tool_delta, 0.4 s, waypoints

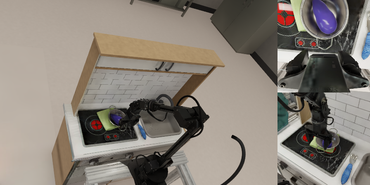R 291 773 574, -1 100 0, 90 1 45, 56. Camera 916, 30 67 68, 91 -41 0

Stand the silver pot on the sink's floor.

R505503550499499497500
